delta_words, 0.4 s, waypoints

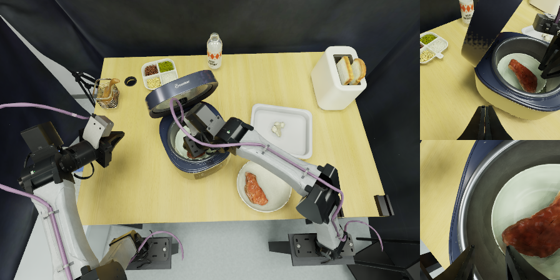R -81 734 300, -54 82 18, 72 34 61, 25. L -268 615 281, 54 51 67, 78 -1 -62, 0. Camera 939, -2 92 39, 100 2 0

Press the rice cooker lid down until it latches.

R right 64 up 41 near 15 tipaway 11 ccw 1 tipright 4 open 18 L right 3 up 10 away 24 cw 1
